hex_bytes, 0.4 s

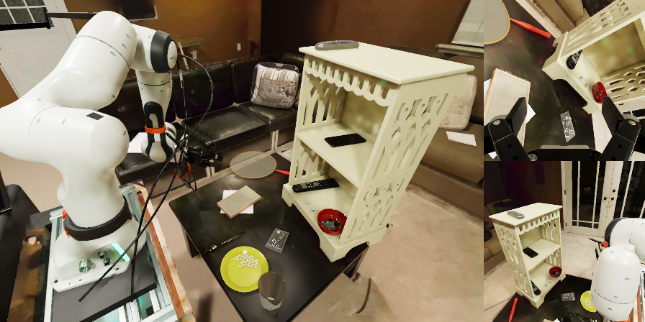R -116 653 890, 92 37 11, 37 -78 -50, 88. Camera 915, -1 59 81, 100 2 0

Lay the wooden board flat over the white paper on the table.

done
